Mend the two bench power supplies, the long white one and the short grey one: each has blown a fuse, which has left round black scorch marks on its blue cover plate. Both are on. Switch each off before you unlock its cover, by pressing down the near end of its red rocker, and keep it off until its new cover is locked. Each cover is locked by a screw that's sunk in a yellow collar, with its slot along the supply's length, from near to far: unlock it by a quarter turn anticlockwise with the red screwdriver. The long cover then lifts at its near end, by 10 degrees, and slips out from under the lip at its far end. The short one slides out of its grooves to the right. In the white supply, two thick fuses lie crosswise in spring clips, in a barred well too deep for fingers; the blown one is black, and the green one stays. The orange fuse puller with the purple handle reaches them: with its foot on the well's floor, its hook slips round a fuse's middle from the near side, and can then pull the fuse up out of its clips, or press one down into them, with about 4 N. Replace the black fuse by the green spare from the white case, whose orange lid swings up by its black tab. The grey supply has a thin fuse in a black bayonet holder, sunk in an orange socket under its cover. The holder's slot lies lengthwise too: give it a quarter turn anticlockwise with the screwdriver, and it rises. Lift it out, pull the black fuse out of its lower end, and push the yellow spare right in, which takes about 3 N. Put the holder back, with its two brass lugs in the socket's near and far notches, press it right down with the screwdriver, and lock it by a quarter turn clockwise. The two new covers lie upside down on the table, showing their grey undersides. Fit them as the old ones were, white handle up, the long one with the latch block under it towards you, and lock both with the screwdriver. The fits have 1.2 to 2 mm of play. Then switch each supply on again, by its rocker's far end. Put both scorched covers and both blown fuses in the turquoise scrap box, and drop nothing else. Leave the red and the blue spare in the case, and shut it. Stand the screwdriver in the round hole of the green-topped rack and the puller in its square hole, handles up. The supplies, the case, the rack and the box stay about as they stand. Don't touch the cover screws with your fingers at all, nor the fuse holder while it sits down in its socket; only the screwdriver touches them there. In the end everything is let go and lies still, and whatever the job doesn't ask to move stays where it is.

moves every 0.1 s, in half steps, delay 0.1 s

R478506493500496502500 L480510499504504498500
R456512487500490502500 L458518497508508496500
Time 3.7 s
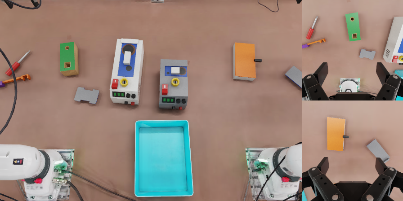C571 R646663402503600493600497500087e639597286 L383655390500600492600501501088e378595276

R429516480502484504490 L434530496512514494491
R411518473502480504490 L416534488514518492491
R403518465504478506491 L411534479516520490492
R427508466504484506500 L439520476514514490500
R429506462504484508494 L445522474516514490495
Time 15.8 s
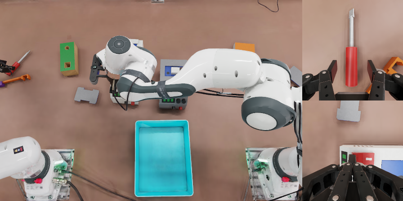C571 R454729345478598501506501600000e578638303 L308753385522591536585500447058e354611304

R494530506
R494528508
R494528508
R494526508
R496522510
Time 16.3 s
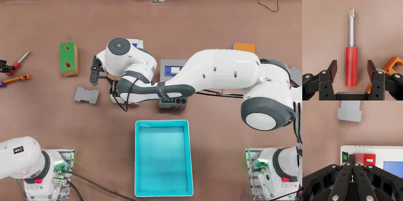C571 R453730344477597500506501600000e578639303 L308753385522591536585500447058e354611304

R498516512
R502516512
R502516512
R502516512
R502518512
R502522512
R502524512
R502526512
R502526512
R504526512
R504526512
R504526512
R504526512
R504526512
R504526512
R504526512
R504528512
R504530512
R504532512
R504534512
R504536512
R504538512
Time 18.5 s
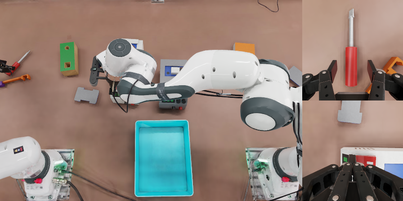C571 R452730344476597501505500600000e578639303 L308753385523591536585500447058e354611304

R504538512
R504538512
R504538512
R504538512
R504538512
R504538512
R504538512
R504538512
R504522512
R504508512
R506478512
R506450510
R536446507
R566442502500502500500
R574448490
R595458479
R607466465
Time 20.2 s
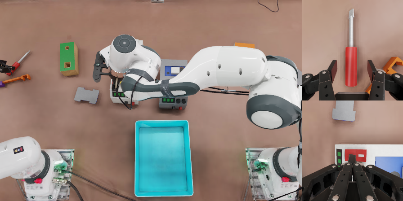C571 R458726348475597504507498600000e583633303 L308753385523591536585500447058e354611304

R605472459494496498500
R613474457494496500500
R615474457494494500500
R609476457494496500500
R613476457494496500500
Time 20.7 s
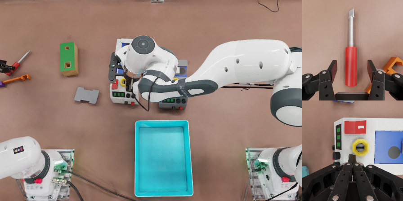C571 R472727347476597504506497600000e592622302 L308753385523591536585500447058e354611304

R615474457494496500500
R607474459494496500500
R611474461494496500500
R611474461
R605476463
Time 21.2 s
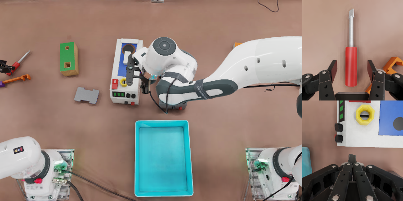C571 R491727344476597502504499600000e603611298 L308753385523591536585500447058e354611304

R605476463
R601476465
R593476467
R579476470
R565486472498498502500
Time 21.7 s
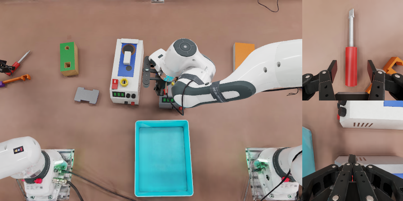C571 R504727342476597501504500600000e610605294 L308753385523591536585500447058e354611304

R551494475
R537496477
R527496481
R517496482
R517496480
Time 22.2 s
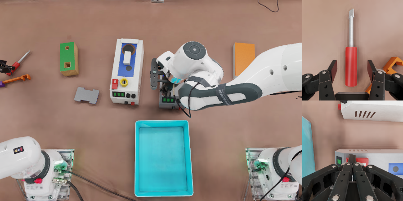C571 R510729341476597501503499600000e613603291 L308753385523591536585500447058e354611304

R517500480
R517502480
R517504480
R515506482
R515506482
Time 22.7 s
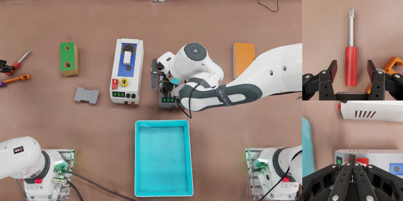C571 R510730341475597502503499600000e613603291 L308753385523591536585500447058e354611304

R515508482
R515508482
R512508484
R512508484
R512508484
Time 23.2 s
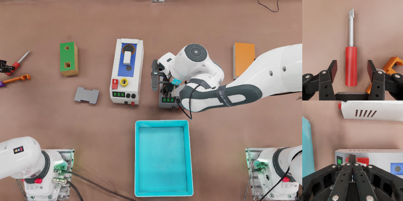C571 R510730340475597502503499600000e613603291 L308753385523591536585500447058e354611304

R512506484
R512506484
R510506486
R510506486
R510504486
R510504486
R510504486
R510504486 L500510502
R510504486 L500520504
R510504486 L500528504
R510504486 L498536504
R510504486 L498538504
R510504486 L494538506
R510504486 L492536508
R510504486 L488532510
